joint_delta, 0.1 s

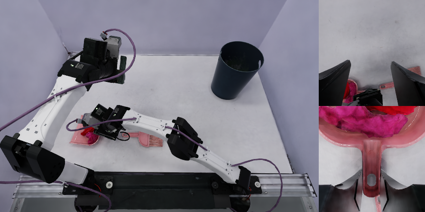R joints 66 151 139 -49 -7 -11, 220 240 18, 8 48 -87, 98 -18 -1, 24. L joints -18 86 88 -45 -3 -3, 381 190 262, 72 -17 -67, -23 -97 0, 68. Camera -110 11 845, 51 0 -86, 0 -100 0

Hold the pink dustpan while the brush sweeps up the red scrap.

R499506499498505502521 L500500500500500500501
